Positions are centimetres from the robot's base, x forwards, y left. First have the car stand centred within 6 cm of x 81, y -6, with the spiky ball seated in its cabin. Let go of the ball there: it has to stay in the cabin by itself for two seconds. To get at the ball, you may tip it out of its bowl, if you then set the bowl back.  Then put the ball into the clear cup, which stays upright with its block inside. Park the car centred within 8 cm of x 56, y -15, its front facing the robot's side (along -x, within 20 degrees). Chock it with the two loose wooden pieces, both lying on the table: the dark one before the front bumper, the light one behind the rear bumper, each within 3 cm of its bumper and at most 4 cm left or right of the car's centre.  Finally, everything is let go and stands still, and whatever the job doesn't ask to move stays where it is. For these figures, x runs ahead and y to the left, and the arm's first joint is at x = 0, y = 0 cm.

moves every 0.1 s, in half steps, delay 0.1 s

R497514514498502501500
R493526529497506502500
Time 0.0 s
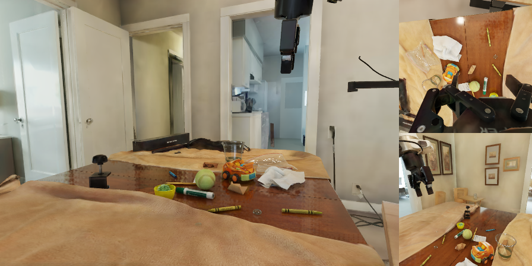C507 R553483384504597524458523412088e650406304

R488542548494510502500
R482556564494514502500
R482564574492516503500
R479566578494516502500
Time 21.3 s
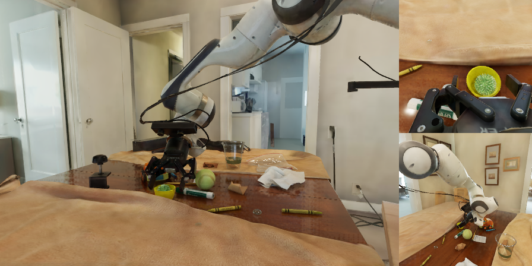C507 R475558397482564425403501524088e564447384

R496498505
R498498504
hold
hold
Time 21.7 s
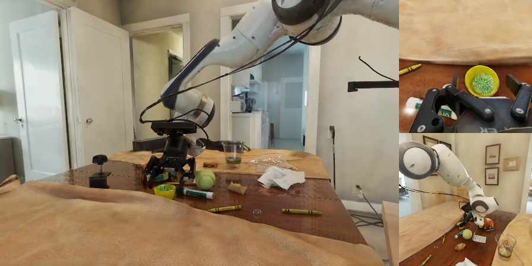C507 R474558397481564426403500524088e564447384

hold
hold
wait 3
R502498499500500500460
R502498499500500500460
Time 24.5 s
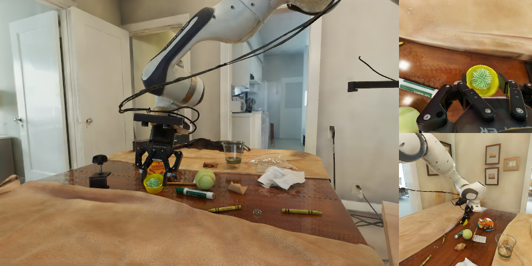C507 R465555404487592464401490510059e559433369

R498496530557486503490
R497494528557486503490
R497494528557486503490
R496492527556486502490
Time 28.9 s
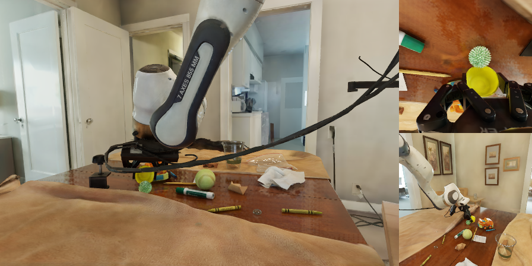C507 R456554419479588542403488477059e548433341

R531498460442514492490
R531500460442514492490
R531502460442514492490
R533504459442514492490
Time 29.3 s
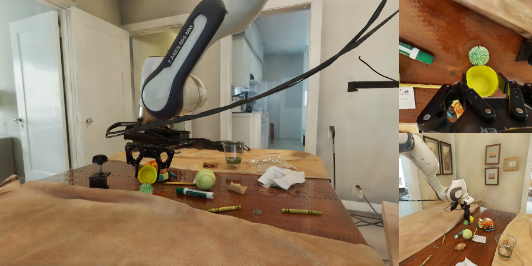C507 R460553415482597517402484488059e555428353

R533504459442514492490
R531504460441514491490
R531504460441512491490
R528504463442512492490
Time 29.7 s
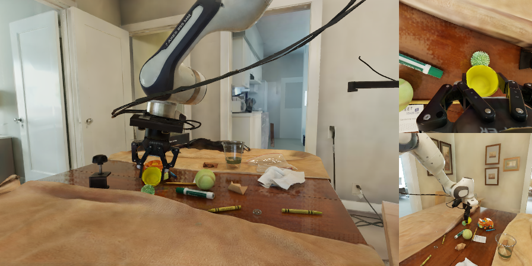C507 R464553410484598490401484498059e560428362

R525508465442514492490
R521512467442514492490
R521512470441514493490
R521512470441516493490
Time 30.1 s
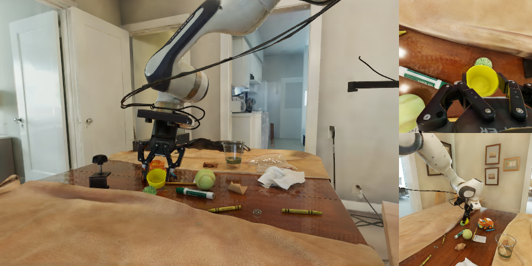C507 R468552405485592464401487508059e563430370

R521510470440516492490
R521510470440514492490
R519510471442514492490
R517512472444512491490
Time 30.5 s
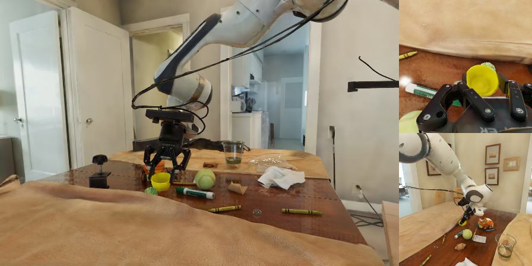C507 R472552401482579441402492518059e565436378

R512512478460508493490
R508516483471506493490
R505518485480504492490
R503516483485504491490
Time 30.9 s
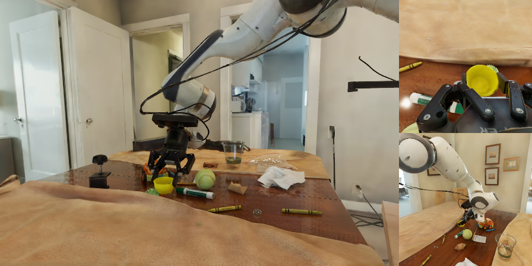C507 R474553400480567429403495523059e566442384

R505520485487502492490
R504524488490502492490
R505528490492502491490
R505528490492502491490
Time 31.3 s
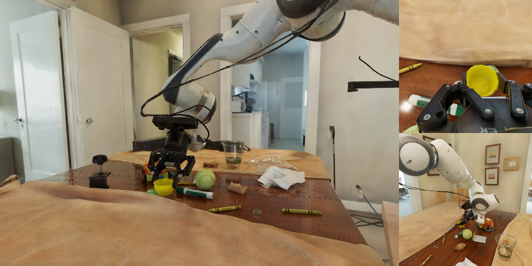C507 R474554399480565427403496523059e566444384

R503526491493502493490
R502524489493502493490
R502522489495502492490
R502522489495502492490
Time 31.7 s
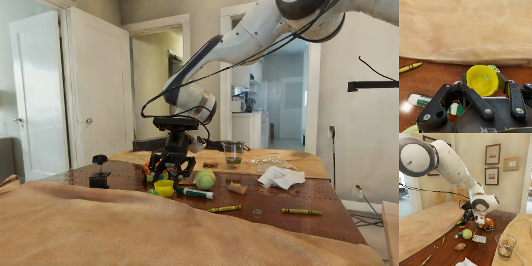C507 R474555399480565427403496523059e566445385

R502522489495502492490
R502520489495502492490
R501520490495502492490
R501518490497504492490
R500518493497504492490
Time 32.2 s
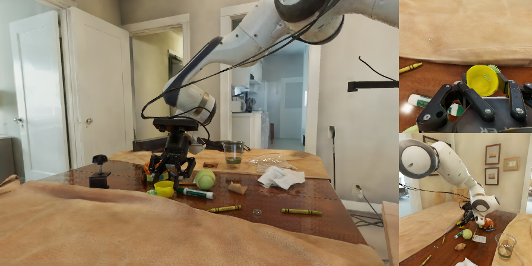C507 R474555399481564425403497523059e565446385

R500518493497504492490
R500516493497504492490
R500516493497504492490
R500516493498504494490
R498516494498504494490
R498514494500504493490
R497512495500504493490
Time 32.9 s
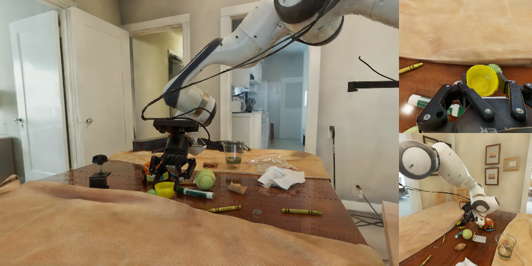C507 R475556398481563425403498523059e565447385

R497510495501502494490
R498508497
R498508497
R498508497
